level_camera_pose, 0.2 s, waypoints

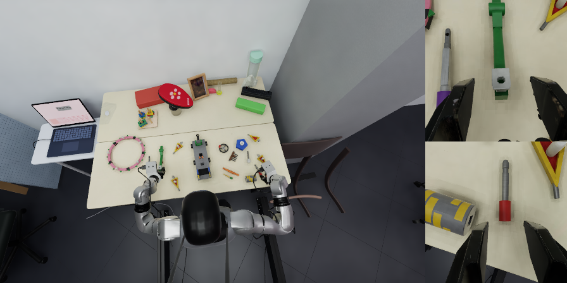R 264 945 183, -21 89 40, 89 1 45, 33. L -312 924 217, -8 72 69, 99 0 11, 51. Camera 994, -2 93 38, 100 2 0
R566736296479589540589501545033 L422731304492572569599500511051

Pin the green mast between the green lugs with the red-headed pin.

R566741296479589540590501544032 L422735306492572569599500511050
